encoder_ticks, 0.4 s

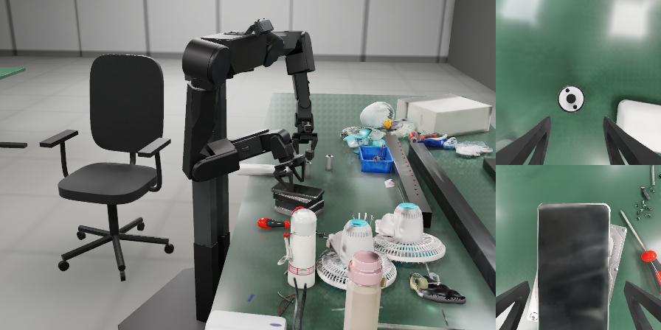R joints 11 -7 55 -101 26 -51 83, 326 42 109, 40 -1 -92, -1 -100 1, 98. L joints -25 -84 -49 97 29 -9 16, 222 404 86, 27 -50 -82, -87 -49 2, 56. Torso joints 11. Base. Camera 980 -1622 828, -43 84 -34, 89 45 0
2168,1973,2671,901,2339,1467,2991,98,1764,1095,1488,3154,2376,1946,2233,56,11,0,0,2048

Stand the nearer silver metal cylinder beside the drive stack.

2217,2040,2622,786,2305,1546,2984,100,1786,1137,1488,3133,2354,1928,2212,56,11,0,0,2048
